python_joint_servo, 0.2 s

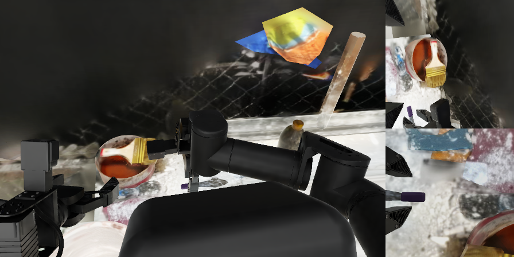R joints -66 -14 78 -84 16 62 79, 497 13 38, 2 11 -99, 100 9 3, 48. L joints -1 48 20 -153 131 64 82, 373 226 269, 81 -12 -58, -16 -99 -2, 108. Camera 6 19 771, 70 -3 -71, -8 -100 -4
right.servo_j([-1.159, -0.240, 1.359, -1.468, 0.278, 1.086, 1.383])
right.gripper.move(0.048)
left.servo_j([-0.009, 0.836, 0.353, -2.662, 2.284, 1.112, 1.439])
left.gripper.move(0.108)

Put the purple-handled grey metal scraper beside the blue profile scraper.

right.servo_j([-1.218, -0.297, 1.364, -1.585, 0.283, 1.152, 1.453])
right.gripper.move(0.050)
